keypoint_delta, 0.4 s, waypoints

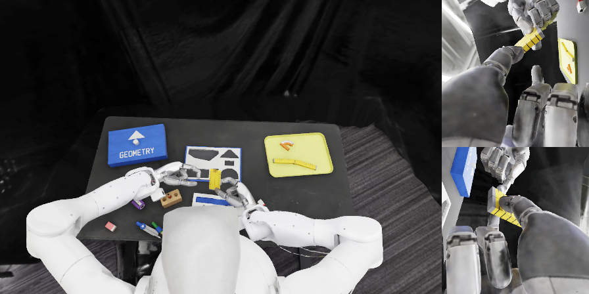R -15 989 298, -96 9 25, -26 -48 -84, 9, tips -40 -87 194, -39 -102 193, -22 -77 99, -3 -78 93, 16 -85 82. L -95 978 323, 91 15 -38, 26 47 84, 25, tips -48 75 197, -48 107 195, -28 75 100, -8 77 94, 9 86 86. Camera 1154, 0 90 43, 100 0 0

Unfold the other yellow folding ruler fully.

R491504496498486498503496513t500500500 L499506496504493508502489500t500501500i500500500r500500500l500500500
